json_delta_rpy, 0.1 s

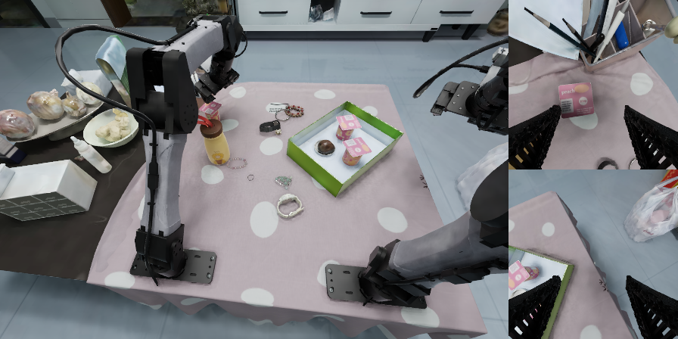R 349 -421 188, 49 -27 -83, -48 -88 0, 91. L 521 218 114, 32 37 -87, 84 -53 8, 90. Camera -83 0 551, 56 10 -82, 11 -99 -5

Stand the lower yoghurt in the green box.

{"left": {"position": {"x": 0.2, "y": 0.9, "z": 0.2}, "rotation": {"roll": -0.1, "pitch": 0.0, "yaw": 0.2}, "grip": 0.98}}
